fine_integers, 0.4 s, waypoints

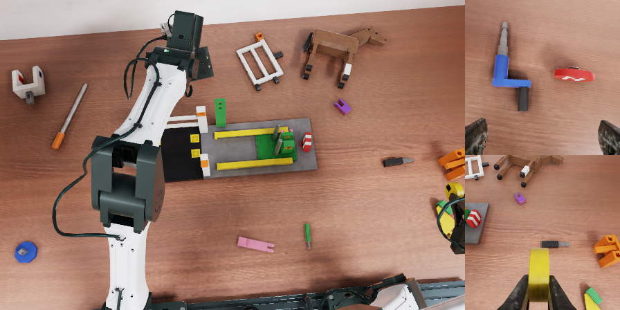R 165 -353 259, 82 1 -57, 2 -100 1, 11. L 561 121 108, 53 1 -85, 14 -99 7, 72. Camera 49 61 910, 33 -4 -94, -8 -100 1
16507,-35287,25944,-27779,-315,-14567,1138,56055,12129,10770,29826,2380,8520,7197

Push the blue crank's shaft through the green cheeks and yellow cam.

16503,-35270,25938,-27764,-311,-14569,0,56524,13908,7876,30482,1878,7709,7246
